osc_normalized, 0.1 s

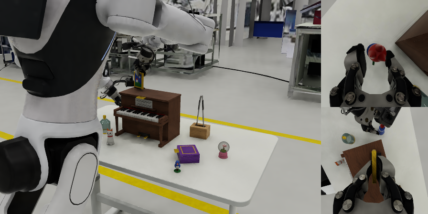R 474 83 273, 13 48 -87, 96 -27 -1, 8. L 524 195 74, 46 -45 -77, -70 -72 1, 39. Camera -658 -730 565, 81 50 -31, 52 -85 0

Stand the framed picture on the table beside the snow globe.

[0.002, -0.053, 0.032, 0.000, 0.000, 0.000, 1.00, -0.058, 0.043, 0.064, 0.021, -0.036, -0.037, 0.35]
